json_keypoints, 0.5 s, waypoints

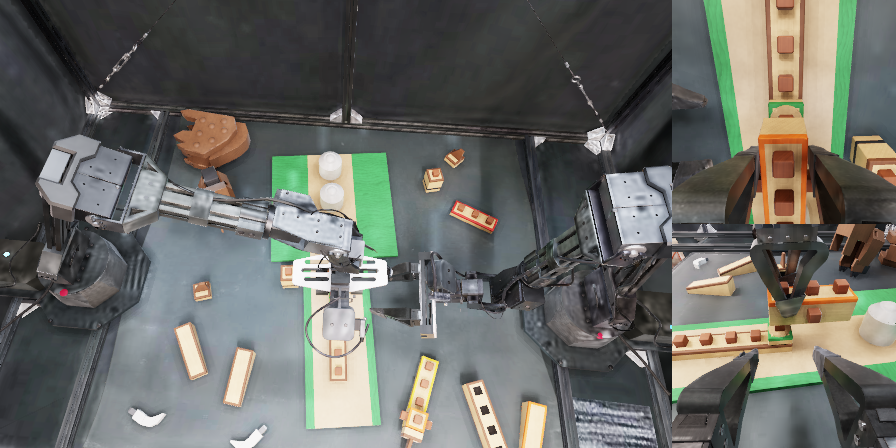R -7 -81 64, -1 97 -22, 100 1 0, 47. L -7 -12 82, 0 0 -100, -8 100 0, 31. Camera -260 -17 867, 44 2 -90, 8 -100 1
{"right": {"points": [-5.6, -198.2, 91.0, -40.9, -81.6, 64.4, 26.6, -80.8, 64.1]}, "left": {"points": [-6.8, -12.4, 202.3, -9.0, 13.0, 82.3, -4.8, -37.5, 82.2]}}

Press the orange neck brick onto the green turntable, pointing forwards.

{"right": {"points": [-6.4, -206.6, 82.0, -43.4, -91.7, 50.7, 24.4, -89.9, 50.8]}, "left": {"points": [-9.7, -11.3, 190.6, -10.6, -0.8, 70.7, -8.8, -20.8, 70.6]}}
